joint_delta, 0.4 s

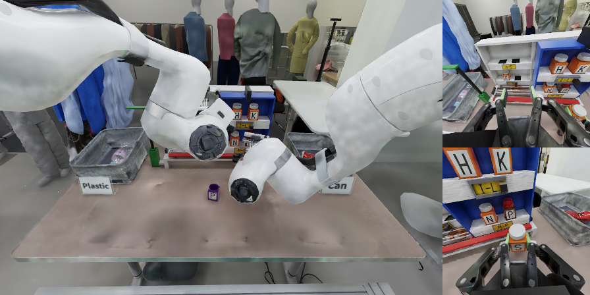R joints 36 10 4 -132 -105 127 144, 565 -132 107, 90 -24 -36, -26 -96 -1, 39. L joints 1 -4 -43 -127 93 137 -118, 556 64 256, 93 11 -35, 12 -99 0, 59. Camera -58 15 561, 83 -3 -55, -2 -100 2

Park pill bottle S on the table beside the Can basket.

R479472480444471495537461 L470592469588509433536499
